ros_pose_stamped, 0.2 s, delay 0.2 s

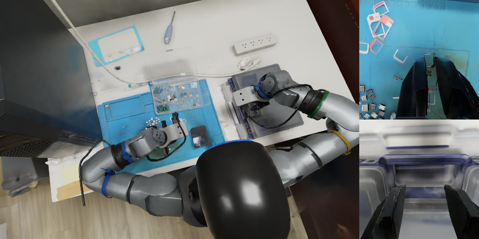R 226 -204 68, -3 8 -100, 100 6 -3, 42. L 159 89 29, 4 -40 -91, -99 -14 2, 10. Camera 78 84 709, 21 -4 -98, -20 -98 0
right_pose: {position: {x: 0.2256, y: -0.2041, z: 0.0678}, orientation: {x: -0.686, y: -0.727, z: -0.018, w: 0.038}}
right_gripper: {position: 0.0420}
left_pose: {position: {x: 0.1595, y: 0.0892, z: 0.0288}, orientation: {x: 0.739, y: -0.641, z: 0.150, w: 0.142}}
left_gripper: {position: 0.0102}

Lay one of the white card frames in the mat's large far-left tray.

right_pose: {position: {x: 0.2262, y: -0.2014, z: 0.0790}, orientation: {x: -0.685, y: -0.727, z: -0.024, w: 0.036}}
right_gripper: {position: 0.0409}
left_pose: {position: {x: 0.1610, y: 0.0871, z: 0.0313}, orientation: {x: 0.736, y: -0.643, z: 0.156, w: 0.141}}
left_gripper: {position: 0.0000}
